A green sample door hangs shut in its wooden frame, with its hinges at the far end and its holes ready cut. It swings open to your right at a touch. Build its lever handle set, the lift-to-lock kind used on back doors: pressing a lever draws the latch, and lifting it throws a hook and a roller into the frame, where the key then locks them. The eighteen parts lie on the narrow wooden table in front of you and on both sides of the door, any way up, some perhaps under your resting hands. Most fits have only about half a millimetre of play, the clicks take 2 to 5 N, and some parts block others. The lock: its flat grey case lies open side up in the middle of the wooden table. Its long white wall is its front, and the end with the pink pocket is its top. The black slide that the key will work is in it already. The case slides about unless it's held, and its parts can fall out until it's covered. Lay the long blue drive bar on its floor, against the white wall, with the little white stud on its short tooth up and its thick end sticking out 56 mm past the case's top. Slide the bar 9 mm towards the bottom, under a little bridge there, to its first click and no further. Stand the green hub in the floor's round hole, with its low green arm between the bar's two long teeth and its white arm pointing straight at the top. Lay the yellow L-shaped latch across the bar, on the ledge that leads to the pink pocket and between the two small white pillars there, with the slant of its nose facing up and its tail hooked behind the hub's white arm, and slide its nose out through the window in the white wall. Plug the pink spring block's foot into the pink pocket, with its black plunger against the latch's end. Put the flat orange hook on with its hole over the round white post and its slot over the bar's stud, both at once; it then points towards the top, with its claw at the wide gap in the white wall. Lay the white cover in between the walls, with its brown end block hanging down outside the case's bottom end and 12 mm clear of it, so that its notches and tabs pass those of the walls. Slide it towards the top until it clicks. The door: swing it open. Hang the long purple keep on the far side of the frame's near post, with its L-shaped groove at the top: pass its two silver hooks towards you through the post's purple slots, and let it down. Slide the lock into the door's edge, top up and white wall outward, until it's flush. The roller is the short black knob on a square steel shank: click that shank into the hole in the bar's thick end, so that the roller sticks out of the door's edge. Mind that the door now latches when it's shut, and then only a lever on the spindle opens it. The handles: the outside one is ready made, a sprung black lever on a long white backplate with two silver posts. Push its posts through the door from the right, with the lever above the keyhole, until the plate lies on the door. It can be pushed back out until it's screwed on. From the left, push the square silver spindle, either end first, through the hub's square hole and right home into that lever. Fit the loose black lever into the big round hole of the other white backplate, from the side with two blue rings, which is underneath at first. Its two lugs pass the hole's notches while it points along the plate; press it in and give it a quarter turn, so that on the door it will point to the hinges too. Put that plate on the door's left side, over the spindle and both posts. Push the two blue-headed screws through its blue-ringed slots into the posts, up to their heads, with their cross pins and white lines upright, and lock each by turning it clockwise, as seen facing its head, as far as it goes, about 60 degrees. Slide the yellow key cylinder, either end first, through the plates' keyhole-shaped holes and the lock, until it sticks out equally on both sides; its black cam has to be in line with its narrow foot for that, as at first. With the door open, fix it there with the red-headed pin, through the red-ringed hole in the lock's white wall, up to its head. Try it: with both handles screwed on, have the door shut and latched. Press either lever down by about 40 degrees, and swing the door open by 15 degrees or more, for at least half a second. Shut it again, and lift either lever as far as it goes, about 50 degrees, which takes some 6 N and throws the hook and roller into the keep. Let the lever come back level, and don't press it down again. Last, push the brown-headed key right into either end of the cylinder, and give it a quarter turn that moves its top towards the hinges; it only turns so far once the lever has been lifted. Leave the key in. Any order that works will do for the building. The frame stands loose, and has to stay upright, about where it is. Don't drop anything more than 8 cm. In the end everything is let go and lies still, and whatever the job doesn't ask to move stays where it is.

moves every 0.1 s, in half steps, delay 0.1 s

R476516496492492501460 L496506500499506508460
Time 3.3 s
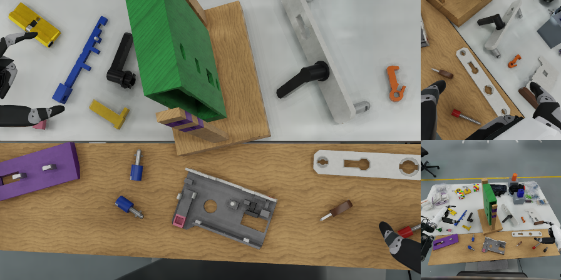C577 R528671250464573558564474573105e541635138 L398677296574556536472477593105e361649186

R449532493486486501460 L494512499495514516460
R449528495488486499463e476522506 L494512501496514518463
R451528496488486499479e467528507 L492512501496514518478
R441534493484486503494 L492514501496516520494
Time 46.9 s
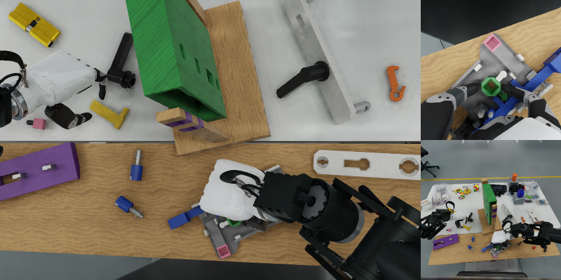C577 R464708238494594465406506534027e540623216 L408708286512596474552516584031e354633219

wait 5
R500496500 L494486497513498493500
R500494502 L489470493529494485500
R500488504 L483472486531492483500
R500480504 L486476483530494481500
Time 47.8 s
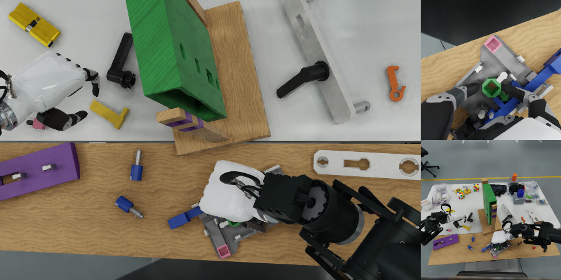C577 R464707237494594465406506534027e541622216 L406702285522597491550497587030e349633212

R501474506 L491500489519496488500
R501472506 L497520490506498495500
R501476506 L504522496504500498500
R501480506 L504518496
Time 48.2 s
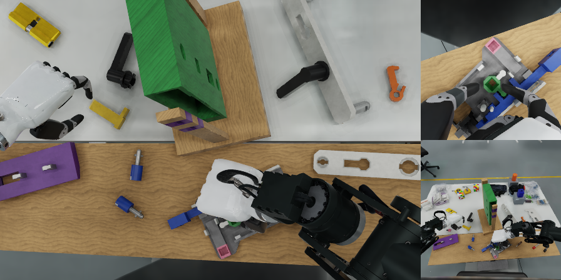C577 R464702238494594465406506534027e542620216 L405703284527596502548485587030e347634206

R501484506 L502516496502500500500
R500486504 L502514498
R500486504 L502514498502498498500e501496506
R500486504 L502512498e499494508
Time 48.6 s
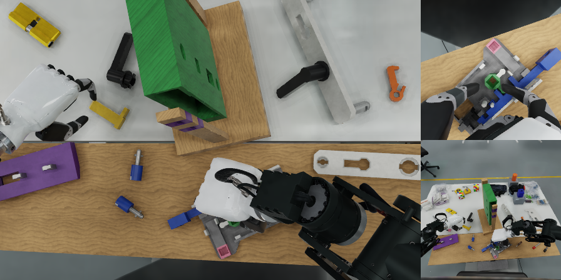C577 R464700238494594465406506534027e543618216 L406705284529596504547483587030e347635205

R500486504 L498512500
R500490504 L500508500
R500494504 L502504500
hold
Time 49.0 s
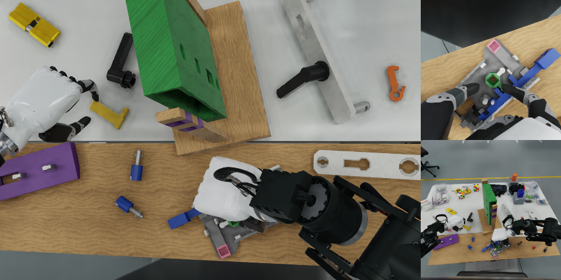C577 R464698238494594465406506534027e544617216 L406707284529596504547483587030e348635206

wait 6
L502508500
L504514502502502500500
L504514502
L502512502
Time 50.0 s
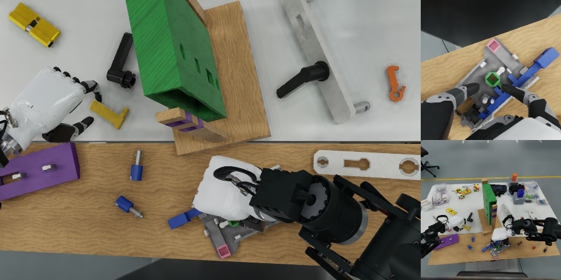C577 R464698239494594465406506534027e544617216 L407709284529596504548482586030e349636207

L502512502
L502512502
L502508502
L502506500500502500489e499494510
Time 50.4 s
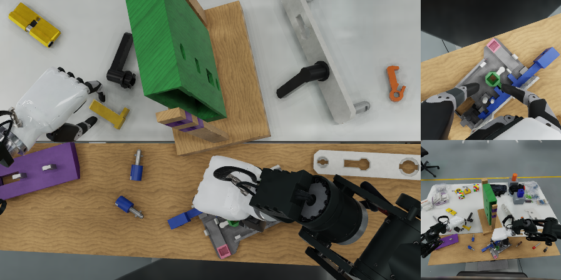C577 R464698239494594465406506534027e544617216 L407711285529596504548482586030e350637207

L502504500500502500489e497492510
L496502500500500500481
L496500502500498500485
L496500500500498500488
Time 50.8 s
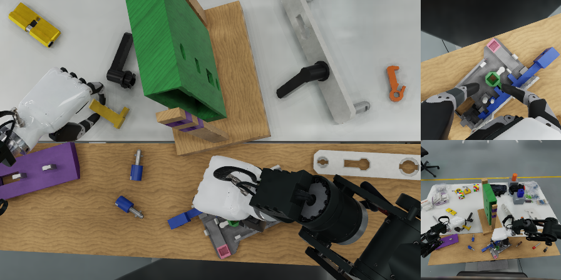C577 R464698239494594465406506534027e544617216 L408712285529596504548482586018e350636208

L498500500500498500488
L498500500500500500488
hold
hold
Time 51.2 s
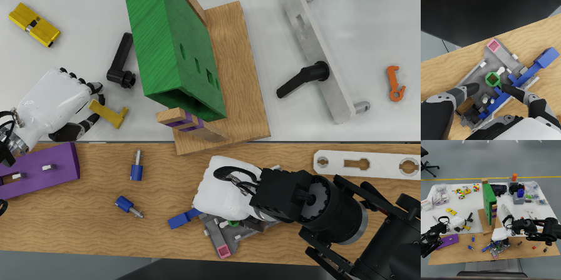C577 R464698239494594465406506534028e544617216 L407712284529596504548482586018e350636208

hold
hold
R513500511498514502517 L504470496
R524498522498526504517 L505440493500502500490
R525504514500520502509 L506452495
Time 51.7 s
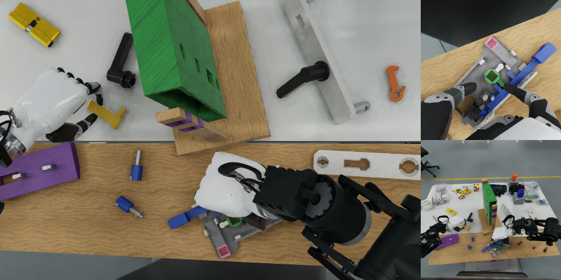C577 R466697242489593466410505542040e546617215 L408706284529596504549482586018e348634208

R521504508500518502500 L520472476500508500490
R519500512498520504500 L536480453498514500490
R525502514498522504500 L543478444500518500490
R526502516500522504500 L543482444500518500490
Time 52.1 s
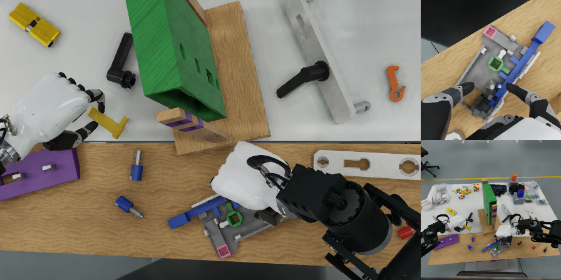C577 R470697245482593468416503555040e550618210 L414700277529596502556482581018e344631206

R525502514498522502500 L543484444500518500490
R525502514498522502500 L545486444500520500490
R517504507500514502500 L529492463500512500490
R517504507498514502500 L531494465500512500490
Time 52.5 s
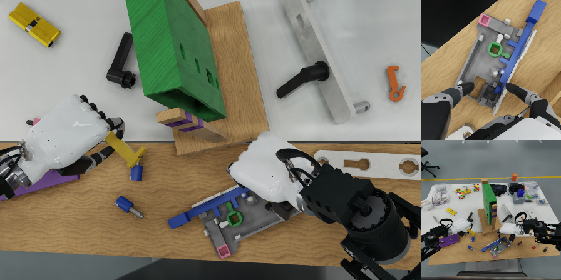C577 R475697248476593471424501566040e553618207 L422697267530595498565481574018e343630205

R517500512498520504500 L542496456500516502490
R524502516500522502500 L553494447498518500490
R517504507500514502500 L535494467500510500490e501494514
R515502507498514502500 L535496469500510500490e504496518
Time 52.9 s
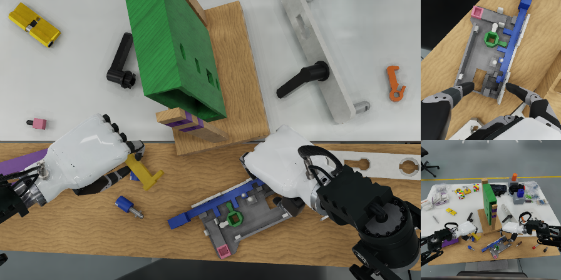C577 R478697251471592474433500575040e555618204 L430696258529596495571482568017e344631206

R519500512498520502500 L547496462500516500490
R524502516500522502500 L558496453500518498490
R515504507500514502500 L537498470500510500490
R514504505498514502500 L537498470500510500490
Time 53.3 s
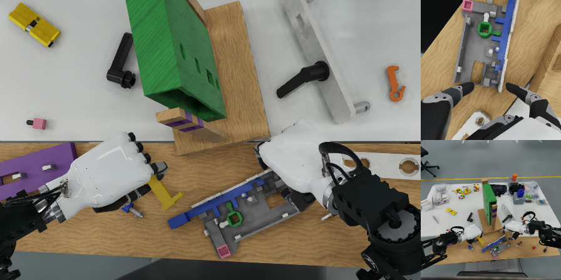C577 R482696254466592478443499582040e556619201 L439696250528596492578482560017e346632209

R517504512498518504500 L549500461502514500490e518504526
R521506514500522504500 L560500452500518498490e525506532
R515508507500514502500 L539498470500512500490
R500524496498508500500 L534502477502508500490
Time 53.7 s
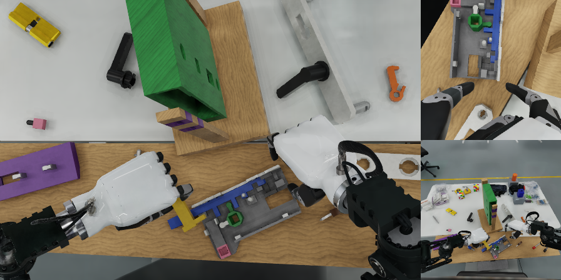C577 R485697257462591482454498589040e557620199 L448696243528596490583482553017e350634212

R492534497498506500500 L536508473502510500490
R489538493498506502500 L533510471500510500490e522502526
R491530495e487528489 L526510480500508500490e519496530
R493524495 L519506488500506500490
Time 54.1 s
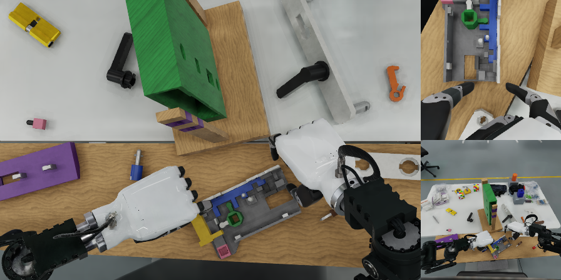C577 R484702257460591484458497591040e555623198 L454698237527596488586481547017e354635215

R495514492 L509510493
R497506494 L504516498
R500504496 L502518498e507494515
R500504496 L502516496e508490519
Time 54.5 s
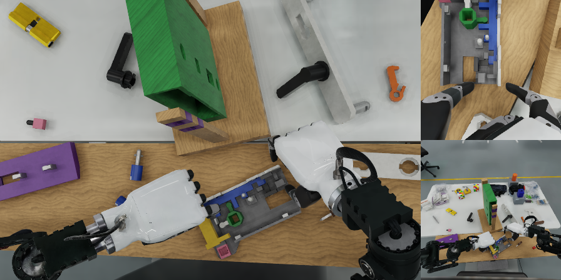C577 R483704256460590484458498591040e554625197 L456700236528595488586481547017e355635217

R500504498 L500512500
L500512500
L500512500
L502512498
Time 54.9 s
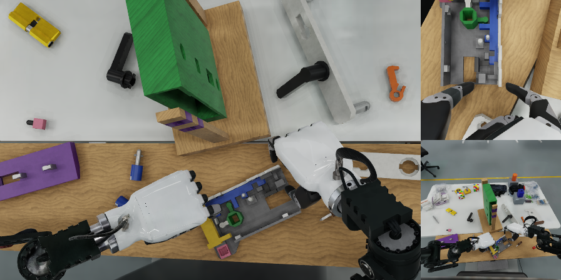C577 R483704256460590484458498591040e554626197 L455703237527596488586481547017e357635219

L502506496e505494514
L502502496e503492514
hold
hold
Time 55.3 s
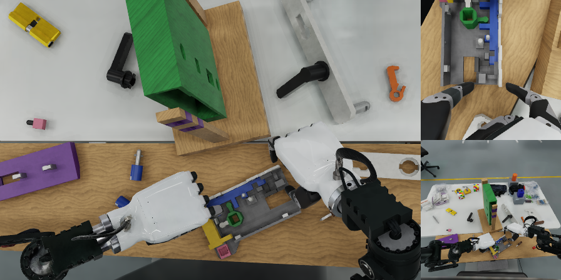C577 R483704256460590484458498591040e554626197 L456703237527596488586481547017e357634220

hold
R496506498 L500502500502502500490
R494512497 L500504498
R494514497 L500504498
R496512496 L502504498
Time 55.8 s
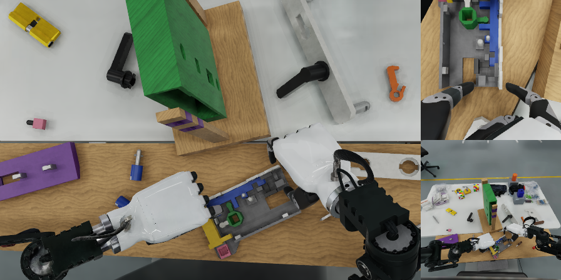C577 R482706256460590484458498591040e553627197 L456704237527596489587481546017e357634221

R494510497 L500504498e505492516
R494510499 L500504496e506488518
R496510498
R498506498
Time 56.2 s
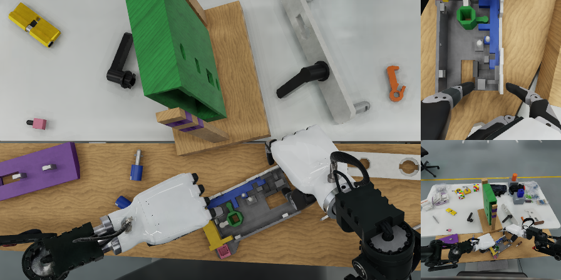C577 R482708255460590484458498591040e552628197 L456704236527596488587481546017e358633222

R498504498500502500485
R498502500500502500485
R498500498500500500465
R500500500500500500472 Le505494510
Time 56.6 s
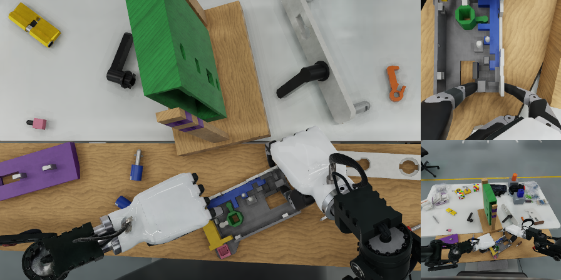C577 R481709255460590484458498591031e552629197 L456704236527596488587481546017e358633223

R500500500500500500474 Le505494510
R500500500500500500474
R500500500500500500474
hold
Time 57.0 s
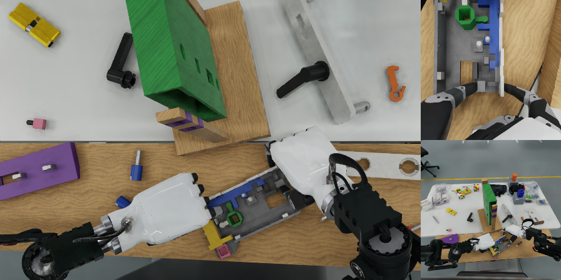C577 R481709255460590484458498591031e552629197 L456704236527596489587481546017e358632224

hold
hold
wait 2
L500502502
L500504502502502500490
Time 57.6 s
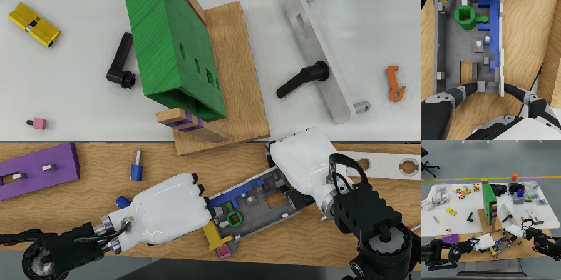C577 R481709255460590484458498591031e552629197 L456705236527596489587481546017e359632224

hold
L500504498
L500504500
L500506498e507496509
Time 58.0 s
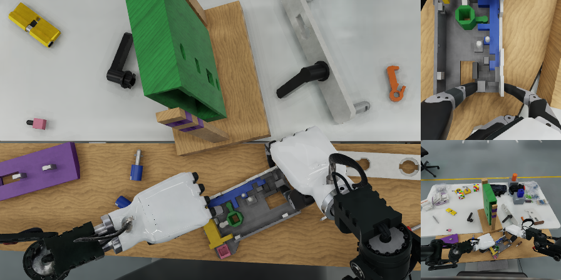C577 R481709255460590484458498591031e552629197 L456705237527596489587480545017e359632224

L500506498e507494511
L500506500
L500506502
L500508500
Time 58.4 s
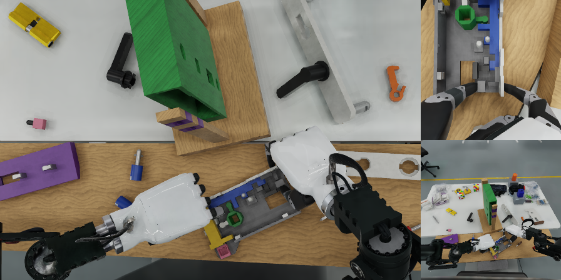C577 R481709255460590484458498591031e552629197 L456706236527596489587481545017e360632225

L500508500
L502506498
L500504498
L500504498
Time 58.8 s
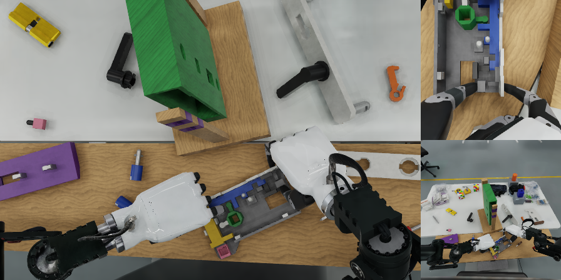C577 R481709255460590484458498591031e552629197 L455708237527596489587481545017e360632225

hold
Le505496508
Le505496508
hold
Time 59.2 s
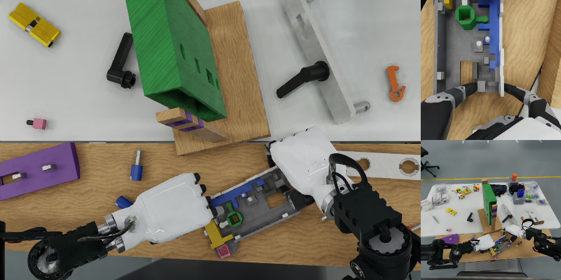C577 R481709255460590484458498591031e552629197 L455708236527596489587480545017e361632226

hold
hold
L500500500500500502516
L500500500500500502516
L500500500498500500512
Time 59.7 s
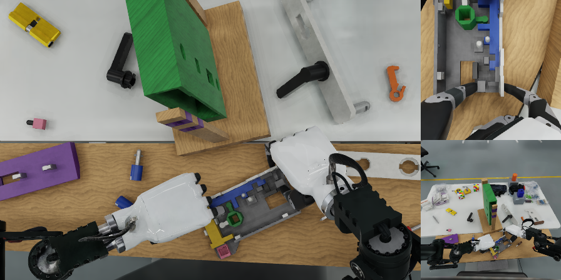C577 R481709255460590484458498591031e552629197 L455708236526596489587481545020e361632226

L500500500498500500505
hold
hold
hold
L502500500495500512500
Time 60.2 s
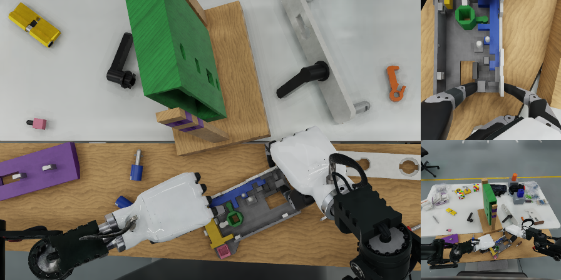C577 R481709255460590484458498591031e552629197 L455708236526596489587481545022e362631227

L502500502490502525500
L506494503488504525500
L507494505488504525500
L507496505490506527500
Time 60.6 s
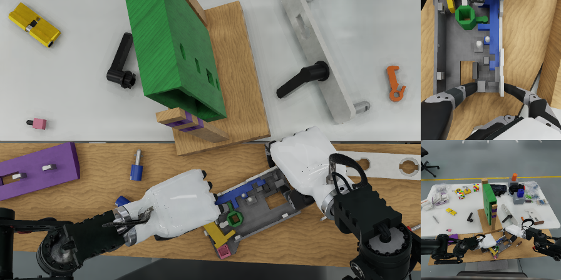C577 R481709255460590484458498591031e552629197 L455709236507598479590503544022e367629232

L507496507491506529500
L505496506495502514475
L505496506500500502475
L500500504500500500488
